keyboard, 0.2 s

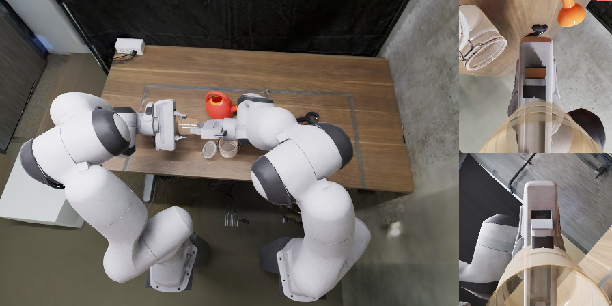R -135 903 482, -100 1 6, 4 76 65, 78. L -180 904 491, 100 -1 -6, 4 -64 76, 62. Camera 1100, 0 92 38, 100 0 0

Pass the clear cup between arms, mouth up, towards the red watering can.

L> x2
